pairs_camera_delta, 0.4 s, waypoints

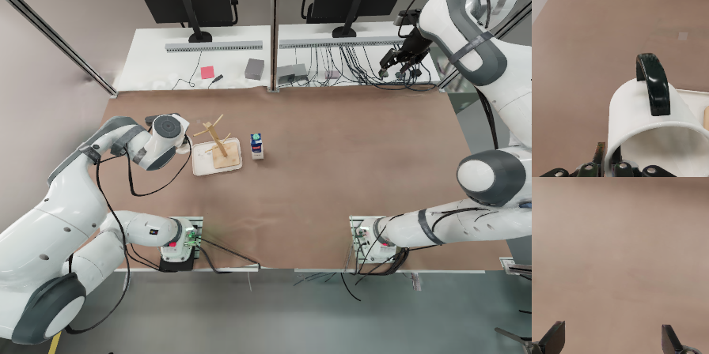R 498 -411 724, -3 27 96, 98 -16 8, 85. L -432 -141 836, -44 0 90, 85 -30 42, 7. Camera 1055, -2 -32 -95

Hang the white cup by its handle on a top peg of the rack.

L: position x=+31 y=+51 z=-15 rotation rx=+18.4 ry=-11.7 rz=+2.9 grip=-7
